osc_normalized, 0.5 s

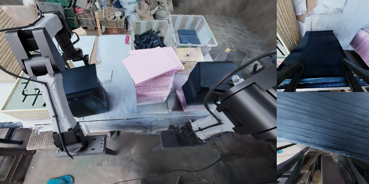R 144 -461 273, 37 -2 -93, 1 -100 2, 98. L 393 288 269, -27 -10 -96, 15 -99 6, 98. Camera -66 -2 765, 50 -6 -86, -7 -100 3

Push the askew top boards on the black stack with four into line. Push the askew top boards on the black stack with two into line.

[0.262, -0.129, -0.002, 0.011, -0.248, -0.043, -1.00, -0.154, -0.039, 0.006, -0.005, 0.039, -0.005, -1.00]
